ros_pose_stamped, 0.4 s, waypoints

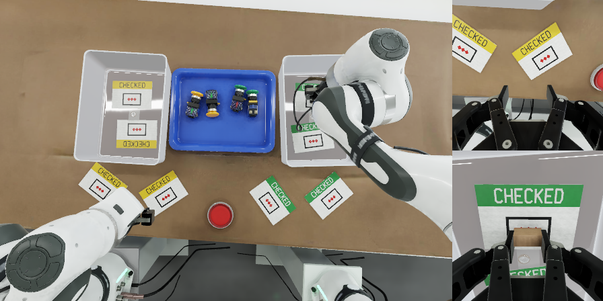R 635 -263 34, -2 0 -100, 3 -100 0, 35. L 267 243 142, 0 0 -100, 6 -100 0, 62. Camera 403 12 805, 6 1 -100, 7 -100 0
right_pose: {position: {x: 0.6352, y: -0.2625, z: 0.0340}, orientation: {x: -1.000, y: -0.016, z: 0.008, w: 0.002}}
right_gripper: {position: 0.0349}
left_pose: {position: {x: 0.2671, y: 0.2428, z: 0.1420}, orientation: {x: 1.000, y: 0.028, z: 0.000, w: 0.000}}
left_gripper: {position: 0.0616}

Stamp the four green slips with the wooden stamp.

right_pose: {position: {x: 0.5802, y: -0.2270, z: 0.1461}, orientation: {x: -1.000, y: -0.017, z: 0.003, w: -0.001}}
right_gripper: {position: 0.0005}
left_pose: {position: {x: 0.2671, y: 0.2427, z: 0.1420}, orientation: {x: 1.000, y: 0.027, z: 0.000, w: 0.000}}
left_gripper: {position: 0.0617}
